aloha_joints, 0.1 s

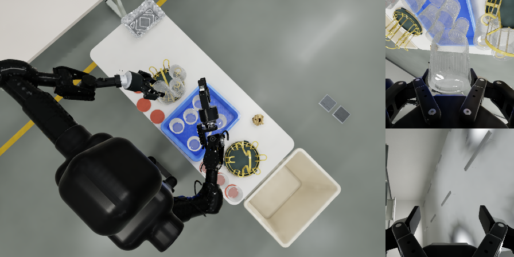R joints 40 -16 40 75 126 -16 -31, 457 52 462, 48 80 37, -36 -20 91, 86. L joints -4 71 -43 -117 95 1 -7, 333 171 329, 51 -52 -69, 37 85 -38, 68. Camera 211 -150 1388, 9 9 -99, 72 -70 0
[-0.077, 1.247, -0.744, -2.036, 1.656, 0.014, -0.113, 0.78, 0.701, -0.284, 0.699, 1.317, 2.194, -0.284, -0.539, 0.98]

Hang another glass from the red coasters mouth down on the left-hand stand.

[-0.104, 1.247, -0.718, -2.087, 1.774, -0.073, 0.019, 0.63, 0.701, -0.284, 0.699, 1.317, 2.194, -0.284, -0.539, 1.00]
